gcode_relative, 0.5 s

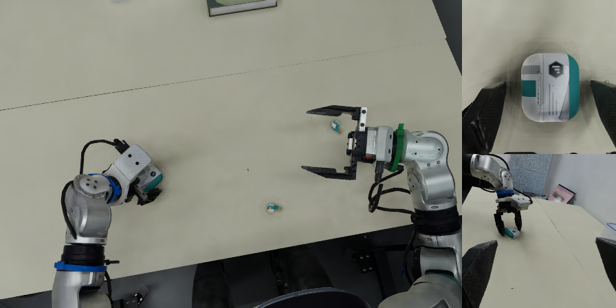R 280 -110 199, 31 95 -4, 92 -29 27, 81. L 322 195 15, 25 -43 -87, -84 -54 2, 68. Camera 132 39 763, 26 -3 -96, -21 -98 -2

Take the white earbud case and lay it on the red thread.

T1 G91 G1 X0.0 Y0.0 Z0.0 A0.0 B0.0 C0.0 S81.2
T2 G91 G1 X-0.2 Y0.1 Z0.2 A0.1 B-0.1 C0.1 S0.0
